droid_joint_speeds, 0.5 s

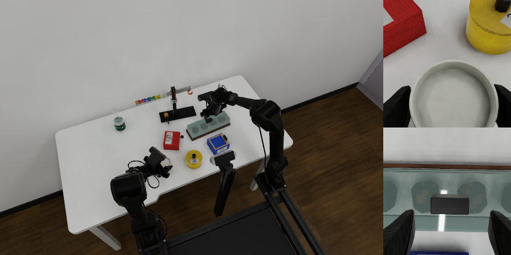R joints 21 110 -81 -6 53 19, 406 -181 117, 22 1 -98, 5 -100 0, 54. L joints -6 88 -23 82 -39 -36, 251 133 96, 35 -68 -65, -89 -45 -1, 59. Camera -316 243 1181, 53 -23 -81, -40 -92 0

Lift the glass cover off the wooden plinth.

[-0.01, 0.09, 0.01, 0.00, -0.08, -0.01, 0.44, 0.00, 0.00, 0.00, 0.00, 0.00, 0.00, 0.40]
